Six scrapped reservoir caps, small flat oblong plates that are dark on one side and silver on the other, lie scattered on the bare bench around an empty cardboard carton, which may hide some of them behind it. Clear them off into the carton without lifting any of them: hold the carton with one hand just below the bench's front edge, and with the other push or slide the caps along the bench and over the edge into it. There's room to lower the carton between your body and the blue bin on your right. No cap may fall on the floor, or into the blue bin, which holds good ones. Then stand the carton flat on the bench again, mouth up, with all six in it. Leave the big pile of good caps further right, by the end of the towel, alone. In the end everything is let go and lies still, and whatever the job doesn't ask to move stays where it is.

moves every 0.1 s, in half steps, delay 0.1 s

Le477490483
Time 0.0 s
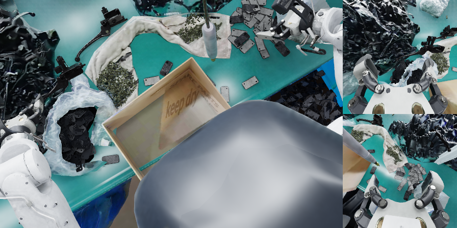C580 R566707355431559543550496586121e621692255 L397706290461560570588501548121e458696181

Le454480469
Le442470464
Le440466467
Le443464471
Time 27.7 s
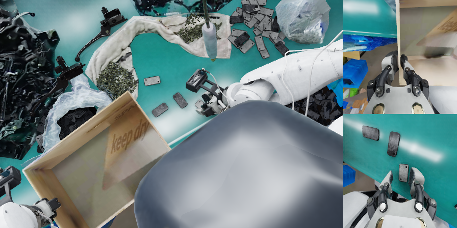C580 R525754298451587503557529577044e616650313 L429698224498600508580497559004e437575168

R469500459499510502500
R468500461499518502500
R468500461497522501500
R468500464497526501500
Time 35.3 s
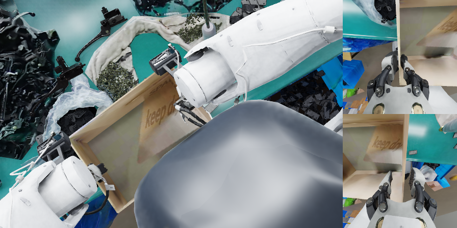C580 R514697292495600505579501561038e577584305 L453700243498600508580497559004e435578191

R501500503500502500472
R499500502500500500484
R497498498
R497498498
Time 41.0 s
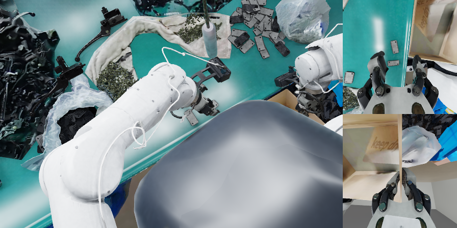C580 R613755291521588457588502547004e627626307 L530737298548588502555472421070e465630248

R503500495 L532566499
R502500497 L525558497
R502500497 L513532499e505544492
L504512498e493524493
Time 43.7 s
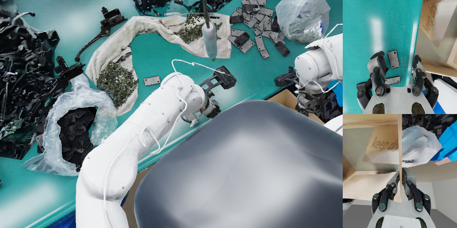C580 R613755291521588456588502547004e628627306 L539755298549587502556471422070e469656243

R498500503 L534498465e485516490
L538498462498498499500e489520488
L543498461
L543498461
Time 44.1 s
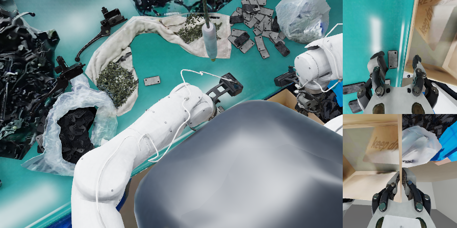C580 R613755291521588456588503547004e628627306 L545755292548587504559471425070e467658242

L543500465
L543500468500504500500
L542500467e510522492
L537500467e505526489
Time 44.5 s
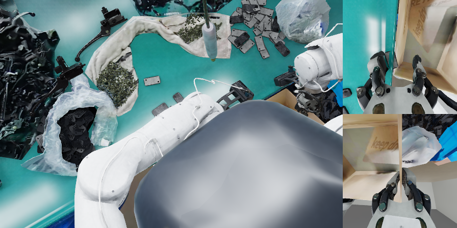C580 R613755291521588456588502547004e628627306 L552755286548588504559471424070e468659241

L511480486499496497500
L483464508498494499500
L457472523500476500500
L453486522502460501500
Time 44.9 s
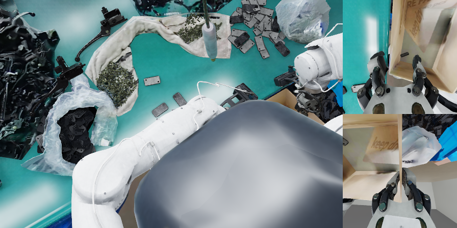C580 R613755291521588456588502547004e628627306 L553752285548587506562470428070e465661239

L450494511500456500500
L454494509501454498500
L454498506499454497500
L455498505499454497500
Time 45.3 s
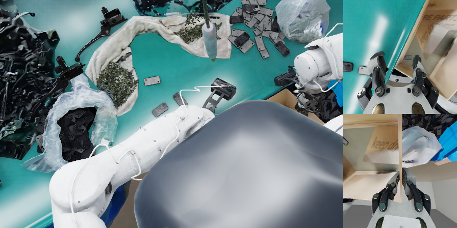C580 R613755291521588456588502547004e628627306 L541751289543587522583471452070e455662235

L455496507498454499500
L455496507498454499500
L456496510501454498500
L454498509501454498500
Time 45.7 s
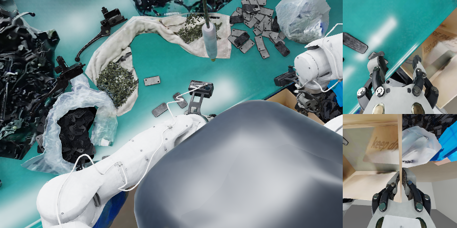C580 R613755291521588456588502547004e628627306 L531750291533588536594472483070e449667228

L457498508499452497500
L457498508499454497500
L469506504499466497500
L479514503499476497500
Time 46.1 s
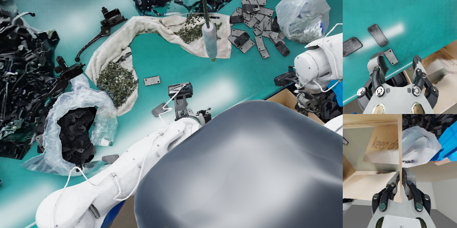C580 R613755291521588456588502547004e628627306 L521750293520587545595471515070e447674220

L493512500498488499500
L497506498
hold
hold
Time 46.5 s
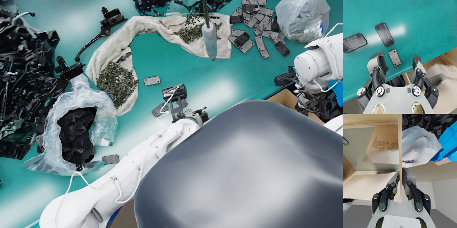C580 R613755291521588456588502547004e628627306 L519752293517587546593471522070e448677218

hold
L501510498
L499522497
L506520499
L515508502
L525500513
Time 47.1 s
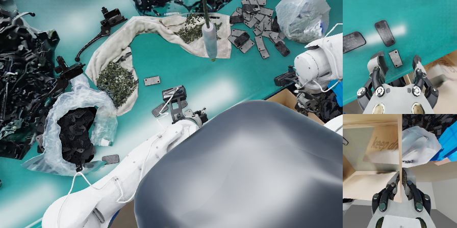C580 R613755291521588456588502547004e628627306 L519755293517588545593471523070e450678218

L526500519
L535500515502512501500
L546500510500526500500
L547500508502536501500e509458550
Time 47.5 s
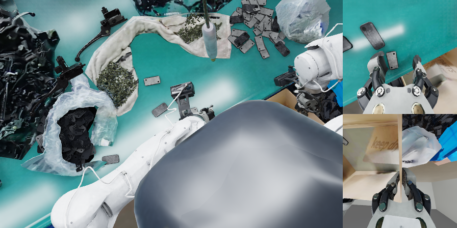C580 R613755291521588456588502547004e628627306 L526755295520587544594470517070e454677222

L543498506503540502500e510454551
L543500503502540504500
L542500500501538503500
L545500495501536503500
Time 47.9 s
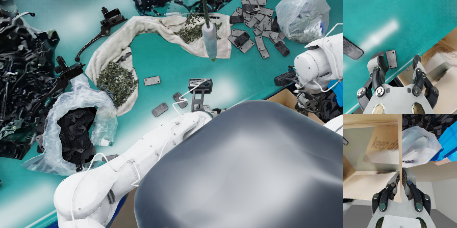C580 R613755291521588456588502547004e628627306 L536755296532587538595470491070e457670230

L543500492501534503500
L545500488502536501500
L542500489502536501500
L541500483501536503500
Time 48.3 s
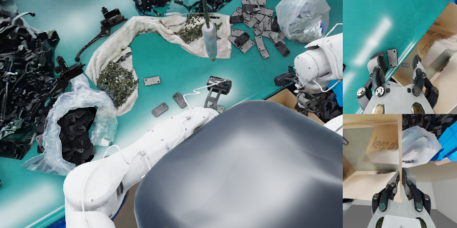C580 R613755291521588456588502547004e628627306 L546755293540587528589469467070e462666235

L542500482501536503500
L540500478502540501500
L537500478502542501500
L532502480501526503500
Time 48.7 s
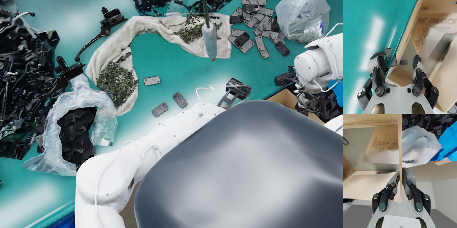C580 R613755291521588456588502547004e628627306 L555755289547587516576469443070e467664239

L532502482501508503500e519516496
L501482498e490508494
L475462513499502497500
L418470541503508499500
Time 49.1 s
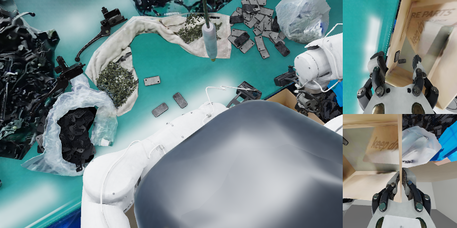C580 R613755291521588457588502547004e628627306 L559753287547587512572470437070e469664239

L381488551502516501500
L359498560501516503500
L356498564502514504500
L359498563502514504500
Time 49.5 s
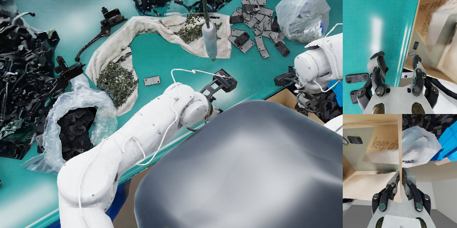C580 R613755291521588457588502547004e628627306 L537750295549587507564469429070e460658239

L358498562501516503500
L387508549501512503500
L416518537502506504500
L466512517
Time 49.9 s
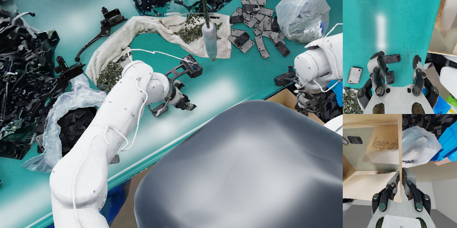C580 R613755291521588457588502547004e628627306 L513751306549587502556470423070e458656239

L490506505
hold
hold
hold
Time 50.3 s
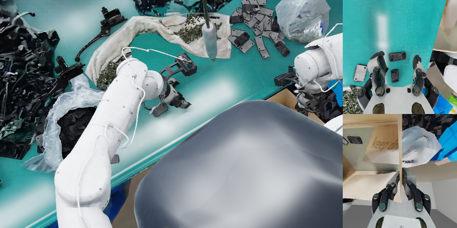C580 R613755291521588457588502547004e628627306 L510752307549587502556471422070e460657240

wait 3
L499514502
L500526504500502500500
L504520498
L510508492
L518500478500496500500
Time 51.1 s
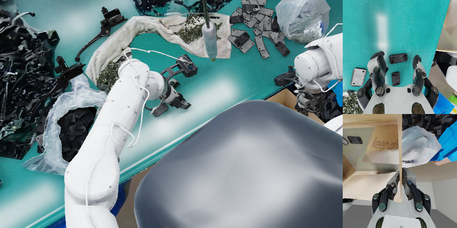C580 R613755291521588457588502547004e628627306 L510755307549587502555471422070e463659240

L525500468500492500500
L540498459498480499500
L552496455498466499500
L563496452499462497500
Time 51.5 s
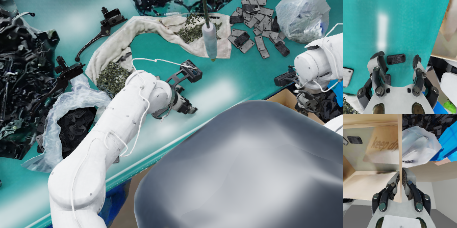C580 R613755291521588457588502547004e628627306 L516756302547588509565472430070e455658237

L566496459499460497500
L570498464499464497500
L572498467499470497500
L574496473498476496500
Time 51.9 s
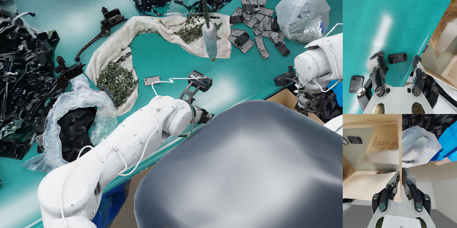C580 R613755291521588457588502547004e628627306 L528756295542588522583472451071e452662233

L578498473498482496500
L576498477499486497500
L575498478499488497500
L571498481499492497500
